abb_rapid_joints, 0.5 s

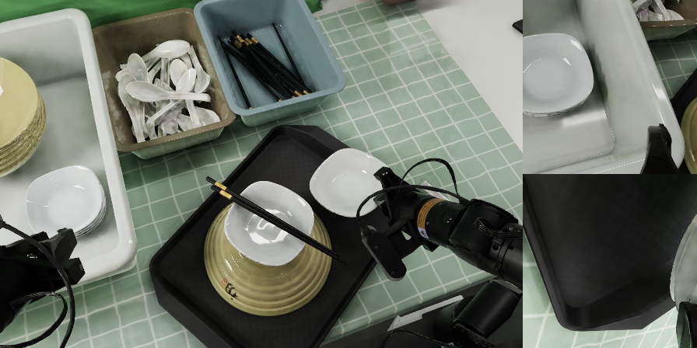R joints 24 52 -19 -22 30 -73, 210 -248 100, 58 5 -81, 74 39 55, 3. L joints -11 46 -45 -17 46 3, 236 204 253, 68 -35 -64, -27 -94 23, 29. Camera 7 21 749, 43 -14 -89, -31 -95 0
T_ROB_R: MoveAbsJ [23.8,52.2,-18.7,-22.2,29.6,-73.3], vmax, fine, tool0;
T_ROB_R: g_MoveTo 3.1;
T_ROB_L: MoveAbsJ [-11.3,46.0,-45.1,-16.7,45.8,2.9], vmax, fine, tool0;
T_ROB_L: g_MoveTo 28.8;

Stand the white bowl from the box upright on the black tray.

T_ROB_R: MoveAbsJ [24.6,58.9,-11.7,-39.9,18.1,-52.7], vmax, fine, tool0;
T_ROB_R: g_MoveTo 0.0;
T_ROB_L: MoveAbsJ [-10.9,45.5,-44.3,-16.5,44.7,2.7], vmax, fine, tool0;
T_ROB_L: g_MoveTo 29.7;
